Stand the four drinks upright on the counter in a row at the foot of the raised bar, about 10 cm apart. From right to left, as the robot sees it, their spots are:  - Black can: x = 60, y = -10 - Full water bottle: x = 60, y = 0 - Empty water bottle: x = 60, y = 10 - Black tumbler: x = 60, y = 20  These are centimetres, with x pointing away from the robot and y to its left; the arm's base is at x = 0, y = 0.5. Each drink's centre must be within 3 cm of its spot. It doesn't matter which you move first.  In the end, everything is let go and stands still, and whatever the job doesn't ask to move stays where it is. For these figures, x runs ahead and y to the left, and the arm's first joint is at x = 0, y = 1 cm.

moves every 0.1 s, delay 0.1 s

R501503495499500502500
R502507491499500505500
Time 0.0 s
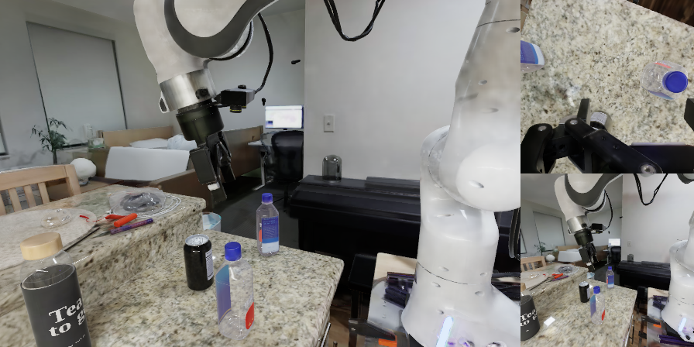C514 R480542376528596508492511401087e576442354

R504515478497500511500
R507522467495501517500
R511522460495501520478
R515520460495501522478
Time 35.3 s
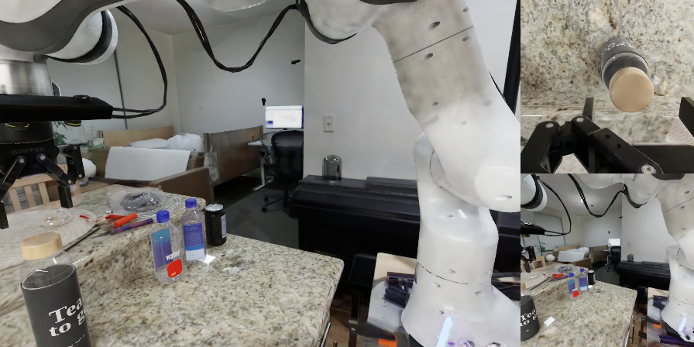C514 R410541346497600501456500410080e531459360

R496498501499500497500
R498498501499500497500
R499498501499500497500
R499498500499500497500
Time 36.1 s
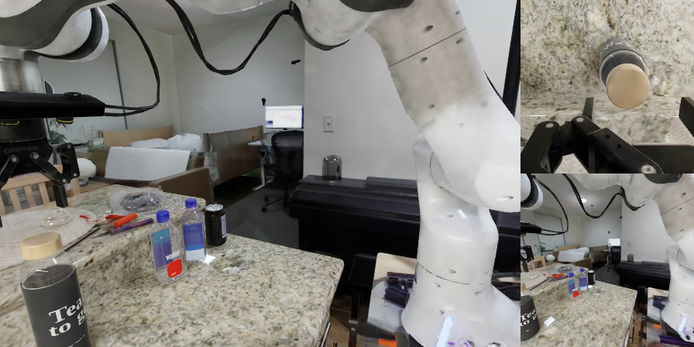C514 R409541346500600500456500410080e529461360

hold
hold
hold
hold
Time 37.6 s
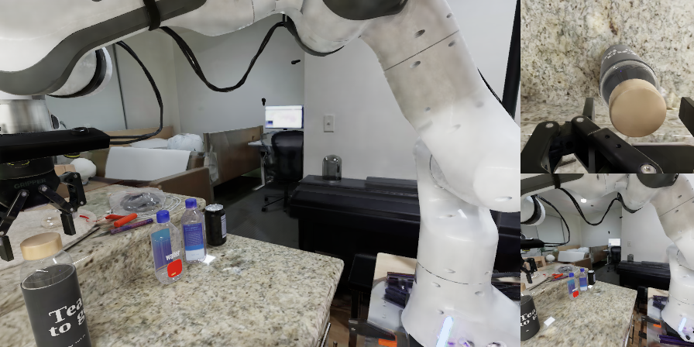C514 R410554346502600500456501410080e526464361

R499503502
R499503502
R499503502500500502460
R499503502500500502460
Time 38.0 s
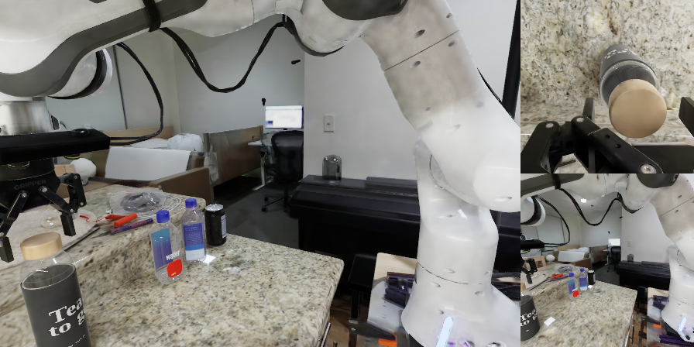C514 R410554346502600500456500410078e526464361

R500503502500500502460
R501502502501500501460
R502500501501500500460
R503499501501500500460
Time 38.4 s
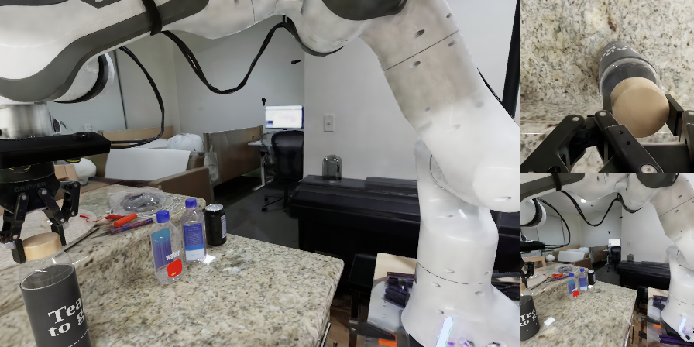C514 R409555347500600499456500410050e526464361

R503499501501500500460
R503499501501500500460
R503499501
R502499500
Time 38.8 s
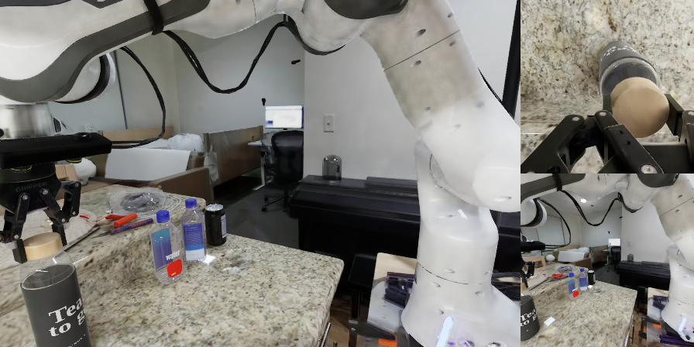C514 R409555347500600500456500410050e527463361

hold
hold
R501493501
R501486501
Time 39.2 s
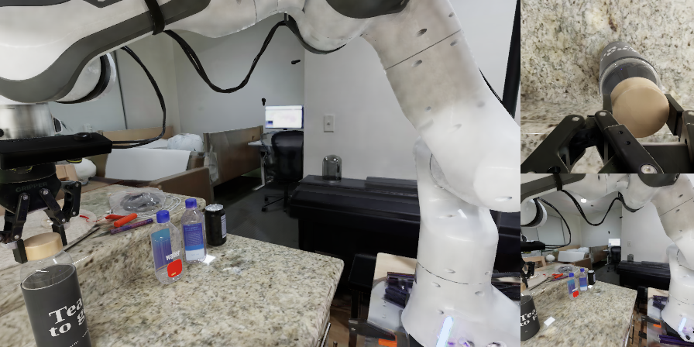C514 R409555347500600500456500410050e527463361

R506475510
R510465518
R517465533
R524469546
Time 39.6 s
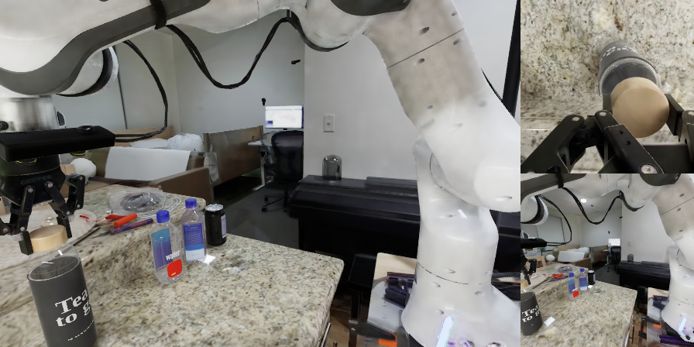C514 R411551350500600502455502411050e529461361

R531481556
R535490560496499499490
R533497553496498500490
R527500544496498501490
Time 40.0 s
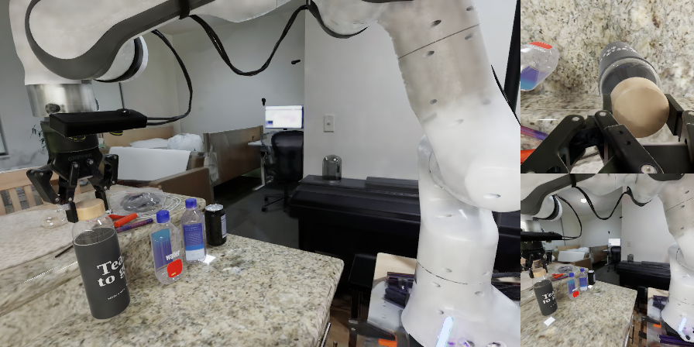C514 R419547368502600503454504411050e536456364

R517499526496498502490
R509497511496498503490
R502494499496497503490
R497492493496497504490
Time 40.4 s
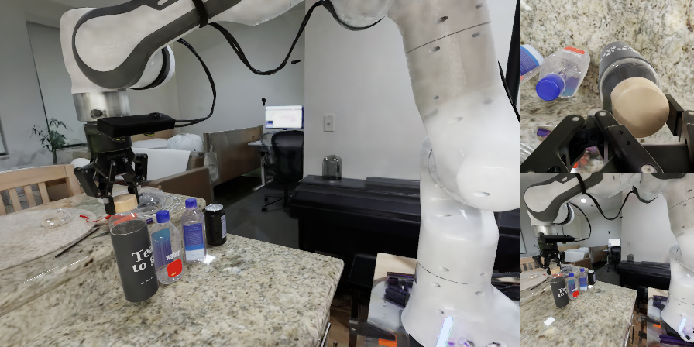C514 R426550380503600503454504411050e541453366

R494491491496497503490
R493490492496498503490
R492490492496498503490
R492490492496498503490
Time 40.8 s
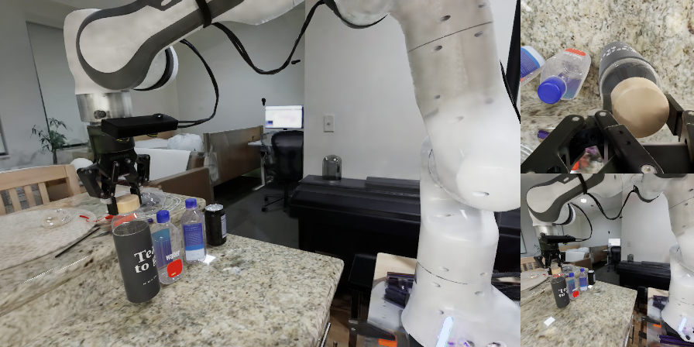C514 R427550380503600503454504411050e542453366

R493491494497498503490
R494493496498499502490
R496496498
R497499500
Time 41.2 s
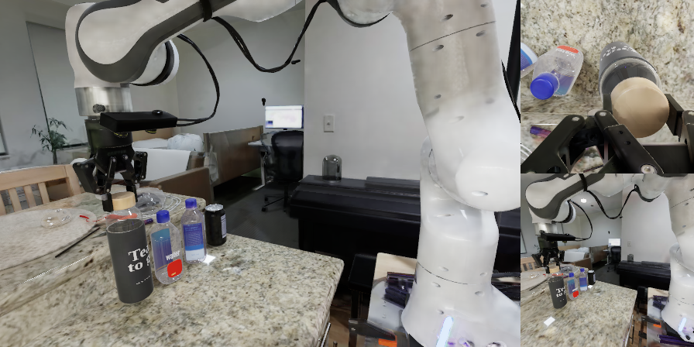C514 R426547378500600500456501410050e543452366

R497501500
R497501501
R497501500
R497501500
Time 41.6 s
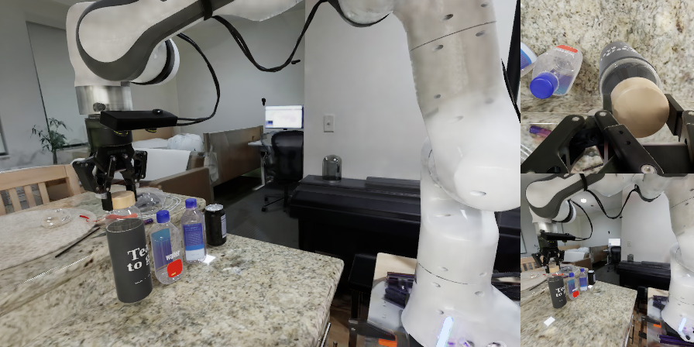C514 R426547378500600500456500410050e543452366

R498501500
R498502500
R498502500
R498502500
R499502500
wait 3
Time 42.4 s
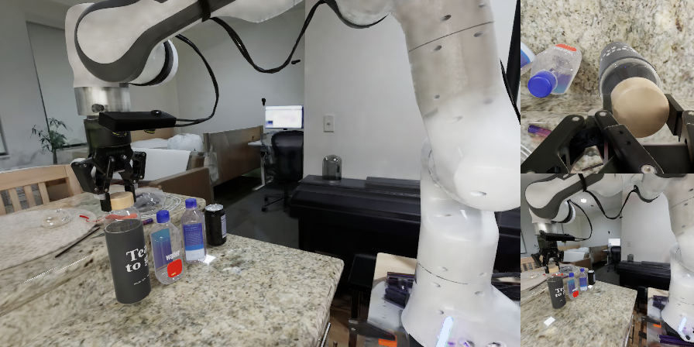C514 R425548378500600500456500410050e542453366

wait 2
R500505503
R500511506
R500516508
R499519509
R499518509
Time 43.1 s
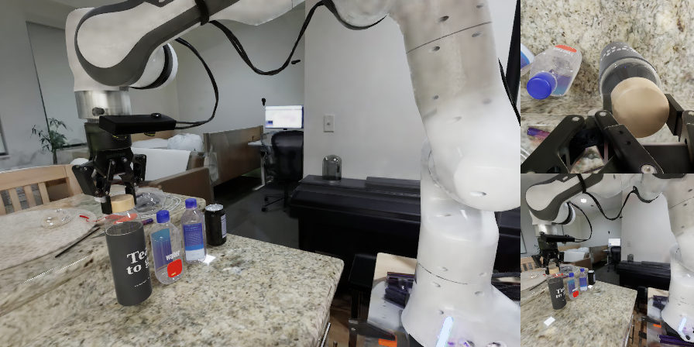C514 R425550379501600499455500410050e541453367

R500515507
R501511506
R502508505
R503505505502499501530
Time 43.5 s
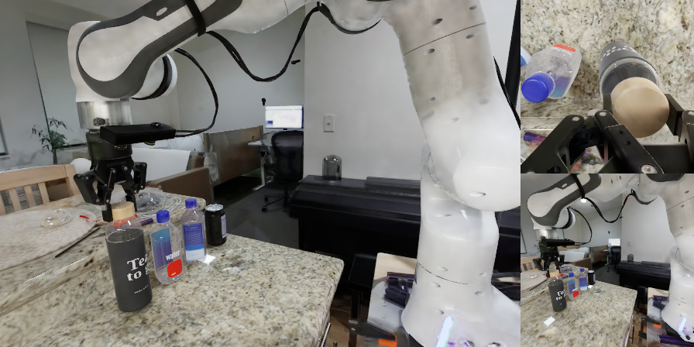C514 R424553380501600499455499411050e539455368

R503503505502499501530
R504503505502499501530
R505503504502499500522
R506503504502499500512
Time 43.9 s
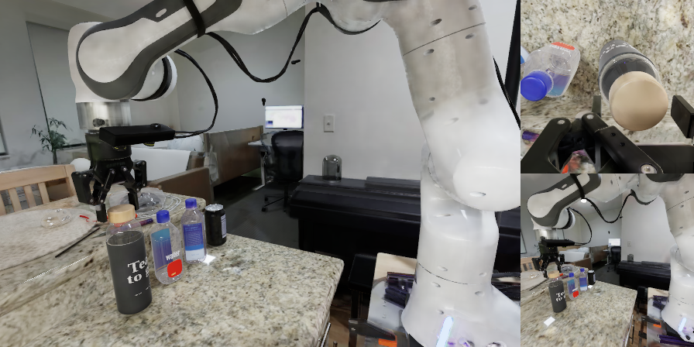C514 R423554380500600498455499411072e539455368

R506504504
R506504504
R506503503
R505501501
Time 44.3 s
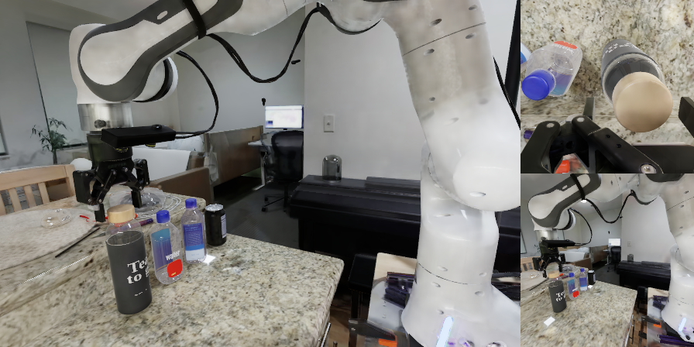C514 R424554381500600499456500410079e539455368

R503500500
R501499499
hold
hold
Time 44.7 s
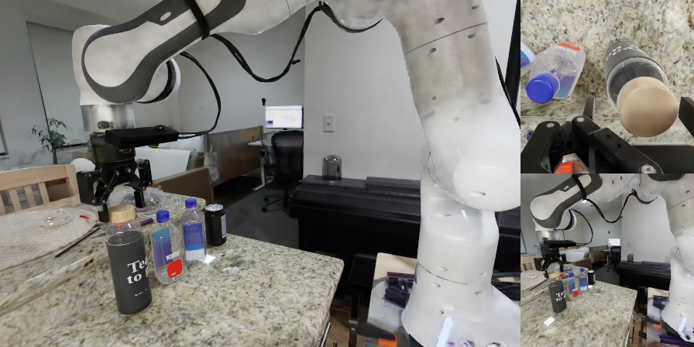C514 R425555381500600500456500410079e540454368

R507493498
R514486496
R531469493
R545453490
R547446489
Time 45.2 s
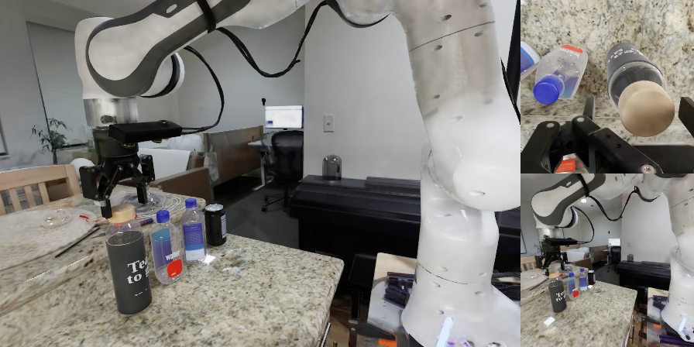C514 R428551381499600502456501410079e544452366

R545444489
R532458491497500499500
R520473494497500498500
R511489495496500498500
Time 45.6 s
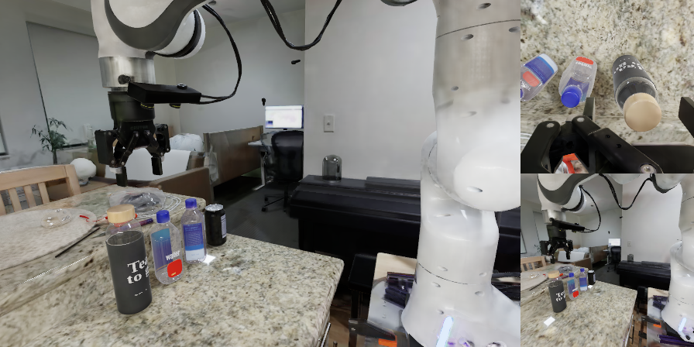C514 R438535379498600503456502410079e557446361

R505499496496500497500
R503503496496501497500
R502503496496501497500
R501502495496501498500
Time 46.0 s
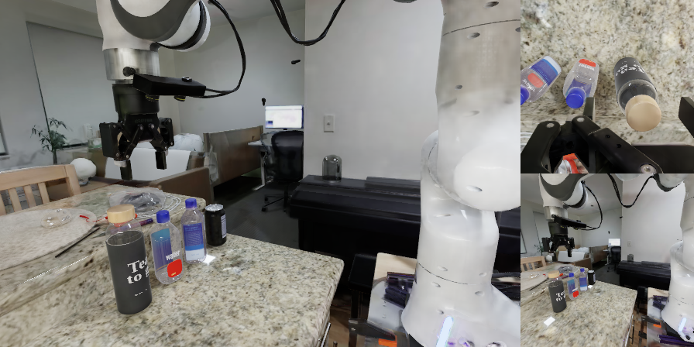C514 R440533379498600503456502410079e559445361

R500501495496500498500
R500500497497500498500
R498500498
R497499499
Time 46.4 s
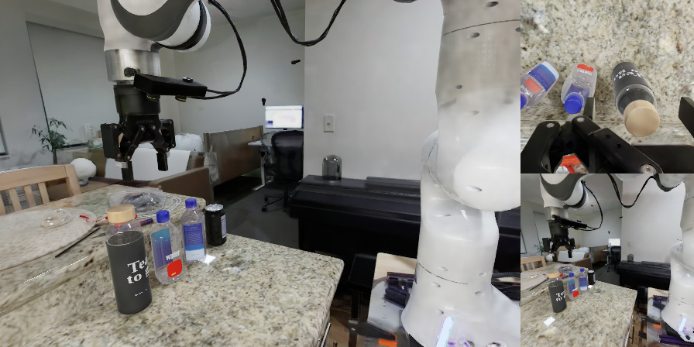C514 R441534378500600501456501410079e559445361

R495499499
R495499499
R496500499
R498500499
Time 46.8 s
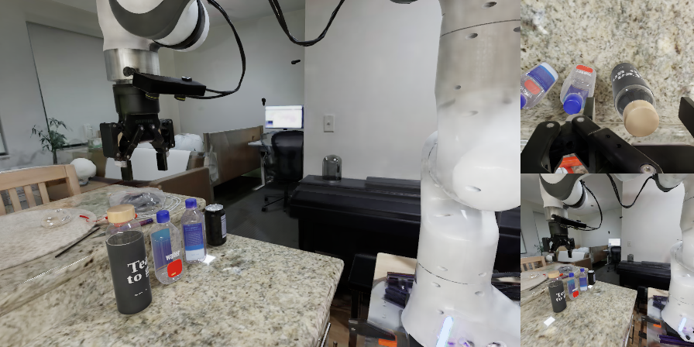C514 R441533378500600500456500410079e559446361

hold
hold
hold
hold
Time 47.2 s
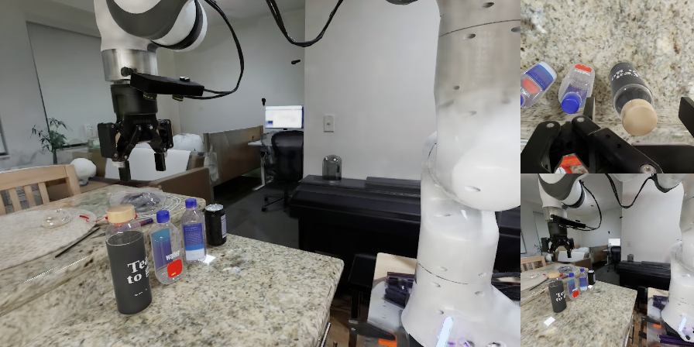C514 R440533377501600500456500410079e558446361

hold
hold
hold
hold
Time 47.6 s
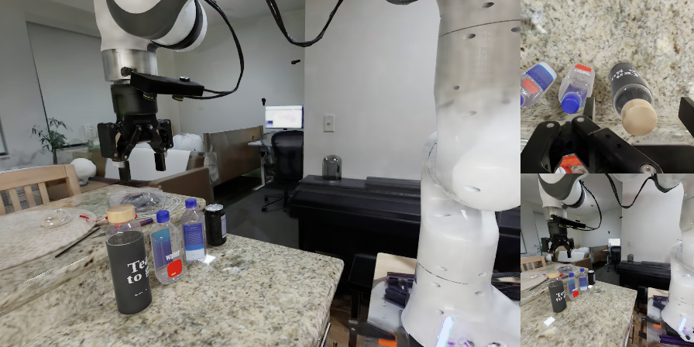C514 R440533377501600500456500410079e558446361

hold
hold
hold
hold
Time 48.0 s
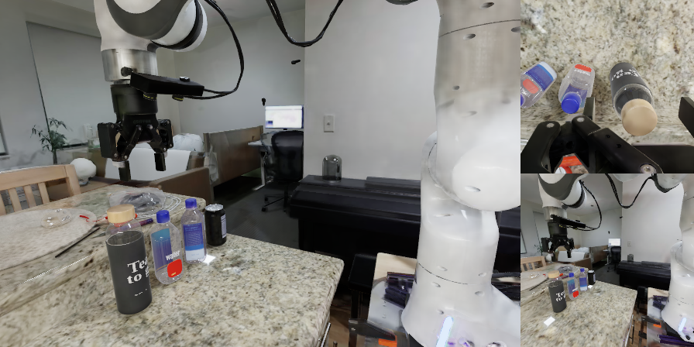C514 R440533377501600500456500410079e558446361

hold
hold
hold
hold
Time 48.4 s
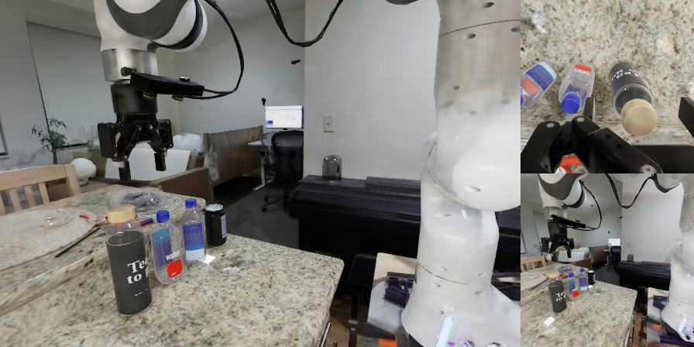C514 R440533377501600500456500410079e558446361

done
